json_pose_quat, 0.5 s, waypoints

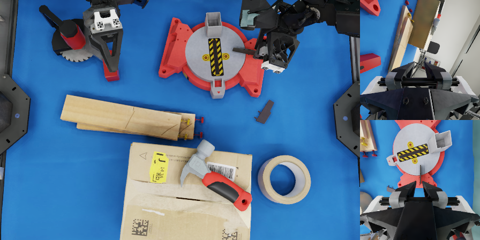R 160 -183 74, 4 28 -96, 98 -18 -1, 18. L 87 148 153, -90 -27 -33, -25 -31 92, 29. Camera -178 7 784, 23 0 -97, 2 -100 1
{"right": {"position": [0.160, -0.183, 0.074], "rotation": [0.094, -0.760, -0.634, -0.107], "gripper": 0.018}, "left": {"position": [0.087, 0.148, 0.153], "rotation": [0.420, 0.706, -0.411, -0.395], "gripper": 0.029}}

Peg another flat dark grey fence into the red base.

{"right": {"position": [0.149, -0.199, 0.117], "rotation": [0.089, -0.738, -0.660, -0.107]}, "left": {"rotation": [0.421, 0.705, -0.411, -0.395], "gripper": 0.030}}
